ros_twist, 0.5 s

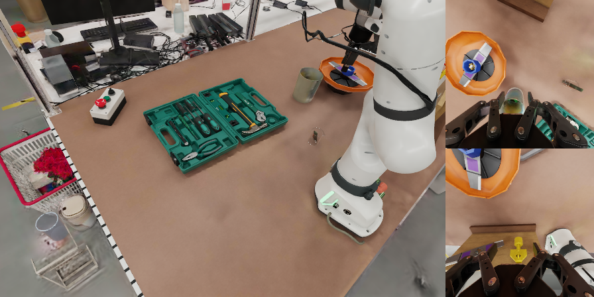R 161 -207 247, -40 -5 -91, 12 -99 0, 85. L 321 129 216, 0 0 -100, -52 85 1, 61. Camera -51 1145 757, 46 -46 -76, -63 -77 8

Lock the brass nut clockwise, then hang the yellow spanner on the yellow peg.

right_twist: {linear: {x: 0.010, y: 0.004, z: 0.003}, angular: {x: 0.00, y: 0.00, z: -0.01}}
right_gripper: {position: 0.086}
left_twist: {linear: {x: 0.000, y: 0.000, z: 0.000}, angular: {x: 0.00, y: 0.00, z: 0.00}}
left_gripper: {position: 0.060}
